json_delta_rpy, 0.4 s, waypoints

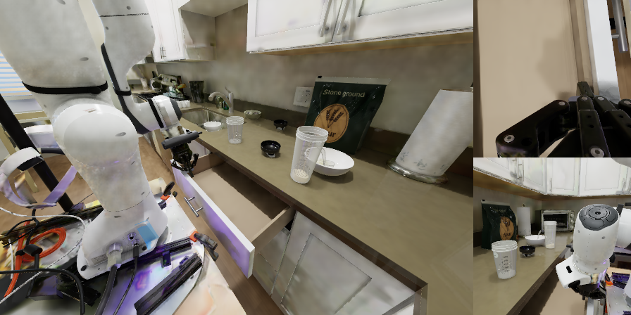R 226 127 444, 6 -47 -88, -99 9 -11, 0. Camera 35 -418 855, 55 66 -51, 77 -64 0

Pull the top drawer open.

{"arm": {"position": {"x": -13.3, "y": -2.1, "z": -5.4}, "rotation": {"roll": -1.8, "pitch": 1.8, "yaw": -0.6}}}
